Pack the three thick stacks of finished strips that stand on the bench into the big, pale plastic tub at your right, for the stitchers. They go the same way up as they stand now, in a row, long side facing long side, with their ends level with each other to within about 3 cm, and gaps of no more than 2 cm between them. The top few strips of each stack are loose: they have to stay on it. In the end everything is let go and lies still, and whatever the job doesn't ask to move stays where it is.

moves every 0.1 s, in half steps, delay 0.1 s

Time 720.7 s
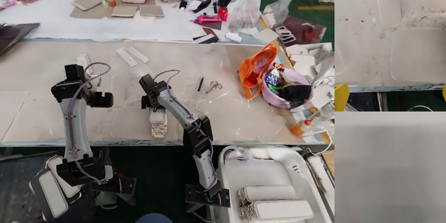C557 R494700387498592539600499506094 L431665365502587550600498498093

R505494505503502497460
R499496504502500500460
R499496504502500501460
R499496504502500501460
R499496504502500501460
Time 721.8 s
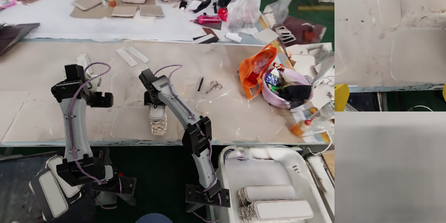C557 R496689387500591541600499504071 L431665365502587550600498498094

R654396521534540510490
R683408513533544506490
R696412506533544506490
R693414503534542504490
R685418496534542504490
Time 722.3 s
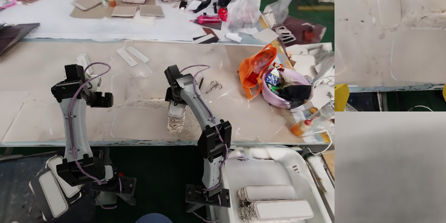C557 R527686387510591540598499479071 L431665365502587550600498498094

R678426488533540502490
R677432474531542500490
R674436464529542499490
R673436452528544497490
R670436445528544495490
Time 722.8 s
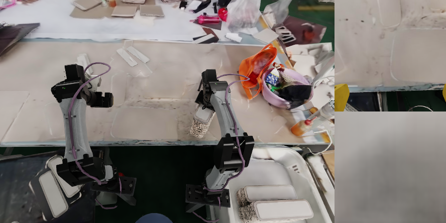C557 R565686379522591535586499449071 L431665365502587550600498498094

R665438433527546493490
R663440426526546489490
R658442415526548487490
R656444409523548486490
R650444400523550484490
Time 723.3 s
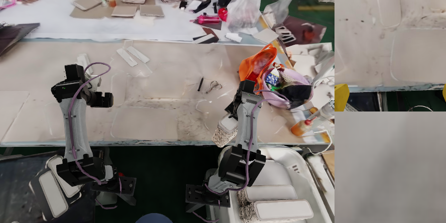C557 R600686360534591525562499422071 L431665365502587550600498498094

R649444394522550482490
R640446386522550480490
R637448381519550479490
R635458383516548475490
R637470389514546474490
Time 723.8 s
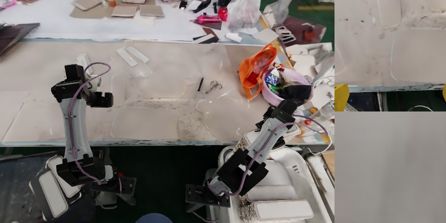C557 R628686334542590510526499404071 L431665365502587550600498498094

R622490413515536471490
R611510435516528467490
R589546467514514467490
R573568488512504468490
R562576499512498468490
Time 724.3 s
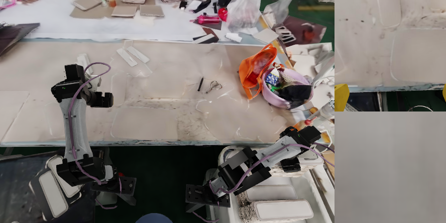C557 R644699313546589500501499400071 L431665365502587550600498498094

R560574501512496468490
R563558496512498468490
R564548494511500468490
R562532499509500469490
R555522505507500471490
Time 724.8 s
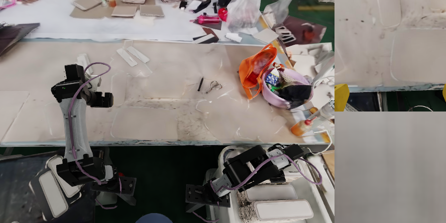C557 R643726308542591499502498400071 L431665365502587550600498498094

R552504503507498471490
R551490499508498473490
R549484500508500473490
R548486500506502476490
R531494498502502485490
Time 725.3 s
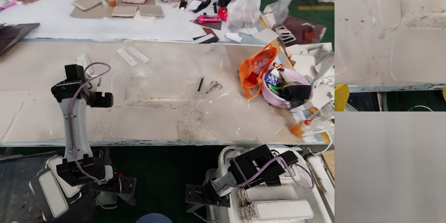C557 R643735307543590501502500400071 L431665365502587550600498498094

R513500495499500494490
R493506496498498500490
R474516496498496507490
R478512495498496507490
R483508496498498507490
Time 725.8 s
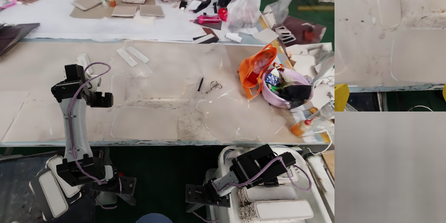C557 R642738307542591501503500400071 L431665365502587550600498498094

R482508494498498507490
R482508494498498507490
R482508494498498507490
R482508494498498507490
R482508494498498507490
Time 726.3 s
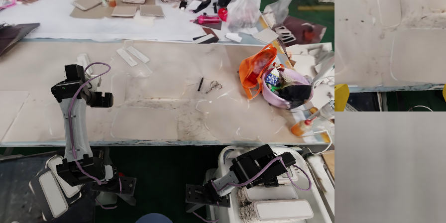C557 R642739307542591501503500400071 L431665365502587550600498498094

R484506494498498507490
R484506494497498505490
R484506496497498505490
R484506496497498505490
R484506494498498507490
R484506494498500507490
R484506494498500507490
R484506496498498507490
R493502496497500503490
R500500498498502500490
R500500498498502500514
R500500498498502500513
R500500498498502500512
R500500494
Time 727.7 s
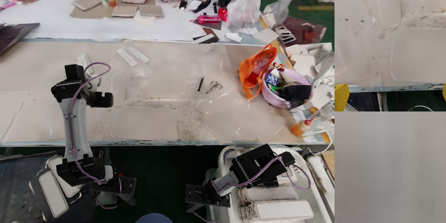C557 R642739308542591502504500400082 L431665365502587550600498498094

R500500494
R500500494
R496464484492506502500
R493430473487510505500
R489396474487508505500
R493376479492506502500
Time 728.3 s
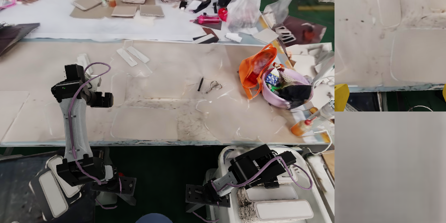C557 R640735306538592498503497400083 L431665365502587550600498498094

R491358482496500501500
R482348480499494504500
R471348452500492502506
R459352430504488499506
R450368409503490495507
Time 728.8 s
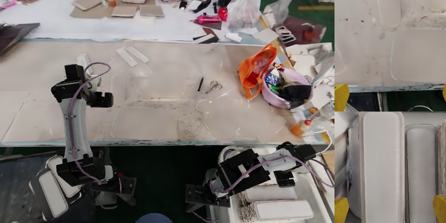C557 R640707301540592498504496400087 L431665365502587550600498498094

R452374409502490493505
R468396430502494491505
R485412448503496489500
R496444476503496489500
R504462493503498489500
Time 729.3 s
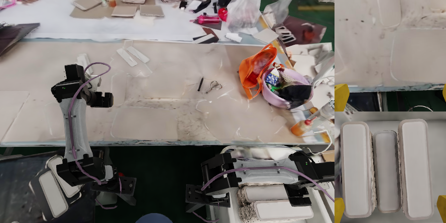C557 R633688283544590497501496400094 L431665365502587550600498498094

R507488511503496495500
R508506516504494499500
R510504516506494499500
R510504514503496497500
R511498512503496495500
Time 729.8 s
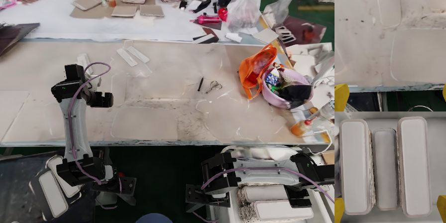C557 R633688283542591498502497400094 L431665365502587550600498498094

R511494510503496495500
R512492507502498493500
R512492507502498493500
R512492507502498493500
R512492507502498493500
R512492507502498493500
R512492507502498493500
R510492506503498495500
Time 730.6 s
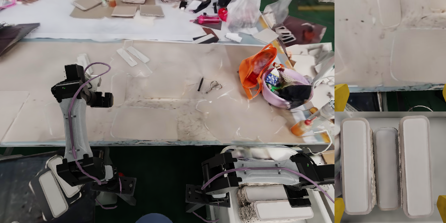C557 R633689284542591499503498400094 L431665365502587550600498498094

R507494504
R505496503
R502496501
R502496500
R502496500
R502496500
R502496500
R502496500
R502496500
R502496500
R502496500
R502496500
R502496500
R502496500
R502496500
R502496500
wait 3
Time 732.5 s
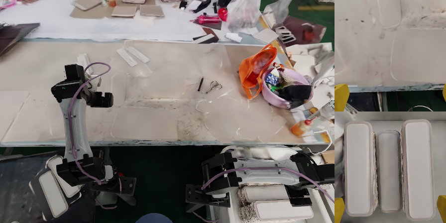C557 R634688284544590501504499400094 L431665365502587550600498498094

hold
hold
hold
hold
hold
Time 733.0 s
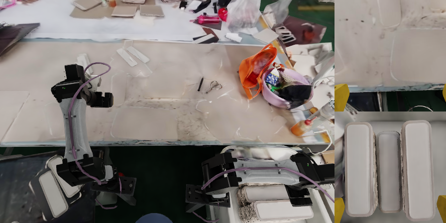C557 R634688284544590501504499400094 L431665365502587550600498498094

done
